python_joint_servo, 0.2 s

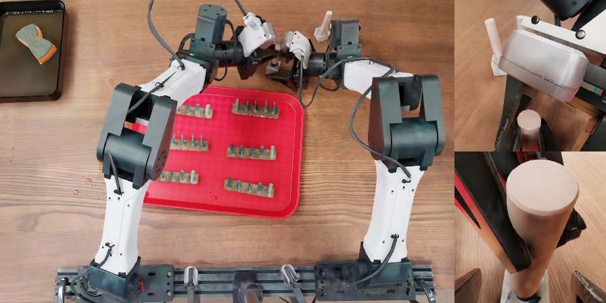R joints 3 135 84 -1 -56 -50, 500 -95 29, 31 84 -45, 94 -33 4, 64. L joints -22 137 94 9 48 26, 499 -85 89, 24 -90 -36, -97 -26 2, 13. Camera 20 34 891, 29 -1 -96, -3 -100 0
right.servo_j([0.055, 2.365, 1.461, -0.018, -0.970, -0.874])
right.gripper.move(0.064)
left.servo_j([-0.378, 2.390, 1.646, 0.162, 0.841, 0.448])
left.gripper.move(0.013)

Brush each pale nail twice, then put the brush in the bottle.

right.servo_j([0.050, 2.361, 1.455, -0.014, -0.970, -0.871])
right.gripper.move(0.065)
left.servo_j([-0.379, 2.387, 1.639, 0.194, 0.838, 0.453])
left.gripper.move(0.000)
